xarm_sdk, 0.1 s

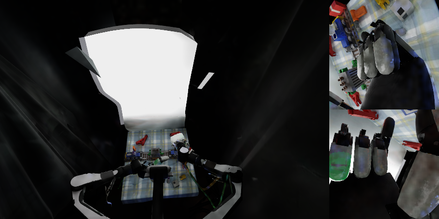R 497 -114 91, -3 49 -87, -100 -5 1, 38, tips 53 110 66, 60 48 72, 27 85 -6, 44 78 -15, 57 75 -29. L 370 -51 131, 78 -61 -13, -25 -11 -96, 89, tips 32 -132 74, 37 -16 84, 19 -77 4, 34 -75 -9, 48 -74 -22. Camera -47 -45 1183, 64 0 -77, -3 -100 -3
right.set_servo_cartesian([496.7, -114.1, 90.7, 179.3, 29.4, -87.5])
right.set_gripper_position(340)
right.move_thumb(52.7, 110.0, 65.9)
right.move_index(60.4, 47.9, 71.6)
right.move_middle(27.3, 84.9, -6.0)
right.move_ring(44.1, 78.3, -15.1)
right.move_little(57.3, 75.4, -29.1)
left.set_servo_cartesian([370.0, -51.3, 131.3, -97.9, -14.1, -126.3])
left.set_gripper_position(800)
left.move_thumb(31.7, -131.8, 74.2)
left.move_index(37.1, -15.9, 84.1)
left.move_middle(19.3, -76.6, 3.7)
left.move_ring(34.3, -75.4, -8.6)
left.move_little(48.1, -74.3, -22.3)

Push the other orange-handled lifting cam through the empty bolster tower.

right.set_servo_cartesian([490.2, -122.0, 100.8, 180.6, 28.4, -81.9])
right.set_gripper_position(420)
right.move_thumb(52.7, 110.4, 66.0)
right.move_index(60.4, 47.5, 71.7)
left.set_servo_cartesian([374.3, -23.8, 154.6, -97.6, -13.6, -125.6])
left.set_gripper_position(850)
left.move_thumb(31.9, -131.3, 74.3)
left.move_index(37.3, -16.6, 84.1)
